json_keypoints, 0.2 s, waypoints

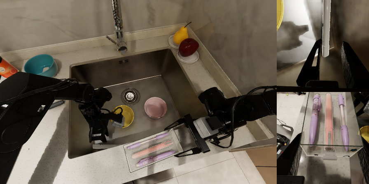R 285 -72 28, -29 89 -35, 95 31 0, 70. L 324 173 -126, -39 -17 -90, -92 0 40, 27. Camera 228 33 429, 50 0 -87, 0 -100 0
{"right": {"points": [320.4, -179.3, 69.2, 242.4, -86.5, 27.7, 328.2, -58.2, 28.0]}, "left": {"points": [371.1, 193.2, -17.4, 302.5, 172.6, -116.4, 345.2, 172.4, -135.0]}}

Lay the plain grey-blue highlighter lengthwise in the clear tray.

{"right": {"points": [320.4, -179.2, 69.2, 245.5, -85.4, 27.7, 324.7, -59.2, 27.9]}, "left": {"points": [364.1, 200.6, -50.7, 294.1, 189.1, -150.4, 337.5, 189.5, -169.6]}}
